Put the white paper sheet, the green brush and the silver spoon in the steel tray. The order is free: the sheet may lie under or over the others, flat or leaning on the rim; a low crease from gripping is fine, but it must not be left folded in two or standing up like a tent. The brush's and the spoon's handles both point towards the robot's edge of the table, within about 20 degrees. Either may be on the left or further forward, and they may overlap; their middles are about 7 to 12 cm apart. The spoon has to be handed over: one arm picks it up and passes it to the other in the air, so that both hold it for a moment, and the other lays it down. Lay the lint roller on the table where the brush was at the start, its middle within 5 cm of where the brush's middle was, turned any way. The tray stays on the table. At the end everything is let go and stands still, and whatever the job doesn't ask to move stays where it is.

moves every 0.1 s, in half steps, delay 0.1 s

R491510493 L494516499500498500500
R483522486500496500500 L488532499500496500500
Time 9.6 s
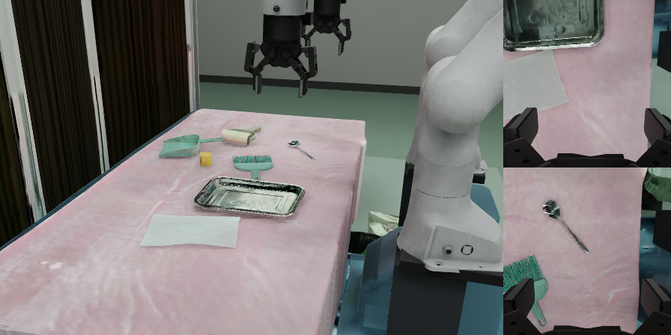C523 R547565626499600503596502472085e661483590 L510565507498600499595502469085e624482471

R459554467500490500492 L472578497500490500486
R437586449498486498492 L458622493500484498486
R415620428496482496485 L447668490501478494474
R403642417495480493492 L439694487499474492487
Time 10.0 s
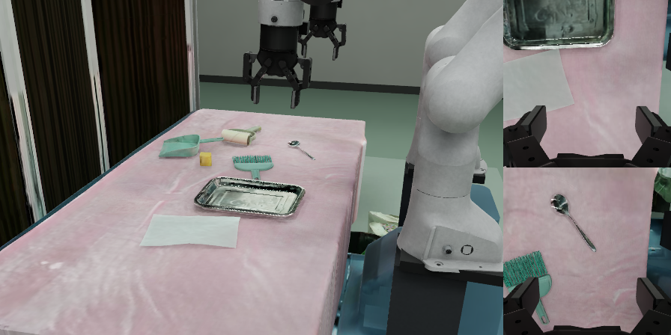C523 R541572622496600505598505479077e655480592 L505575507495600500596505473071e617480473

R395652414495480493485 L433706487499472490476
R391654413493482493492 L431708486499472490487
R391652413493482493485 L431706488499472490476
R387648413493482493493 L431702488499472490488
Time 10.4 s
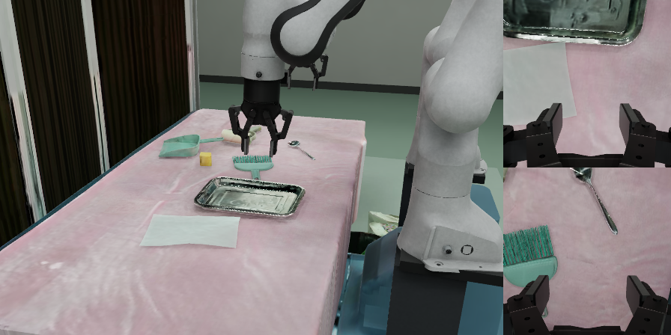C523 R527592610497600504599504490062e634476597 L497602505496600500599504485046e594475480

R385644413493482493486 L439678491499476492482
R383644415495482493492 L440658493501480492492
R386644419497482494486 L454618495501484494493
R388644423499480494492 L466586496500488496500
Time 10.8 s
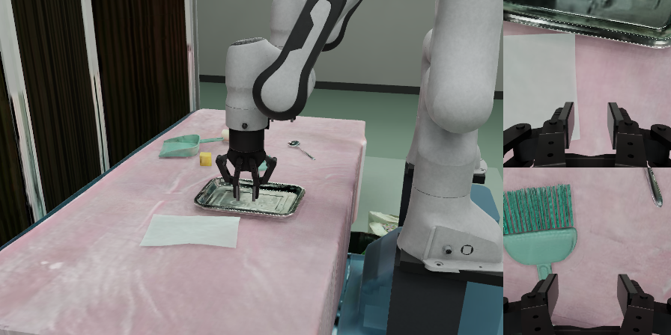C523 R514608599498600501600502499047e610476600 L491623504499600500600501493028e570477486

R402632437498484496490 L476550497500490498500
R417620449500486496500 L484526498502492500500
R441594469500492498500 L490512499502494500500
R461570486 L492508499
